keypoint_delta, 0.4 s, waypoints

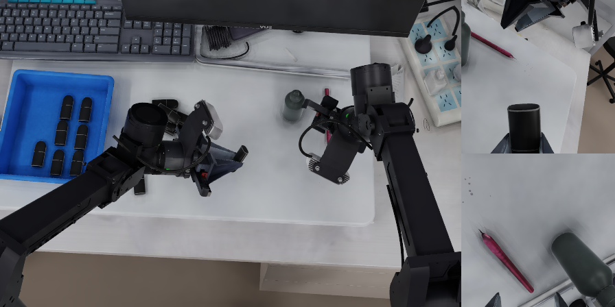R 180 1029 421, -25 90 35, -87 -37 33, 37. L 4 1003 343, 91 41 11, 30 -44 -85, 20. Camera 1110, 0 94 34, 100 0 0

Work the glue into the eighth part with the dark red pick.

R484498516545497494554533463 L500500500496505510503494490
